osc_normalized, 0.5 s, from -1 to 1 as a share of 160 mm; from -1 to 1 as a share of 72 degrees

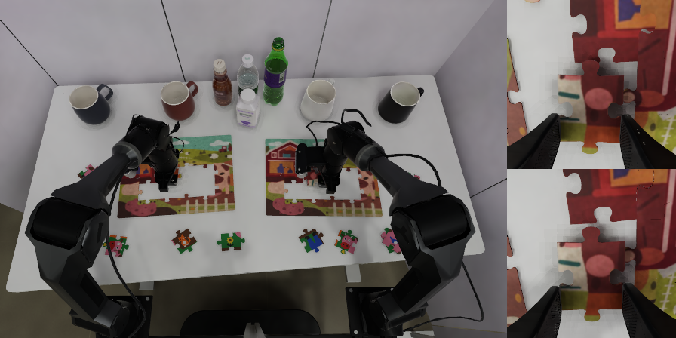R 331 -204 26, -2 2 -100, 100 -8 -2, 43. L 344 203 26, -4 1 -100, 100 0 -4, 43. Camera 11 -3 848, 39 -2 -92, -3 -100 1

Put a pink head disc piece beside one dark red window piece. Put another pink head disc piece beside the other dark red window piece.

[-0.017, -0.003, -0.054, 0.000, 0.002, 0.000, 0.36, -0.009, 0.026, -0.061, 0.010, 0.003, 0.000, 0.35]
